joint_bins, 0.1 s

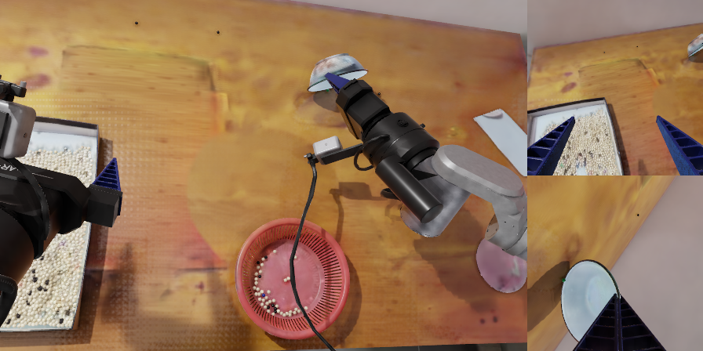R joints -35 -34 55 -88 25 32 -132, 533 -68 94, 81 36 -46, 20 58 79, 3. L joints 26 37 27 -142 56 59 96, 337 317 225, 77 -22 -59, -27 -96 0, 103. Camera 150 198 699, 31 -21 -93, -6 -98 20

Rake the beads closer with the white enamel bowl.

125 126 129 127 123 130 126 0 128 128 128 128 128 128 128 255
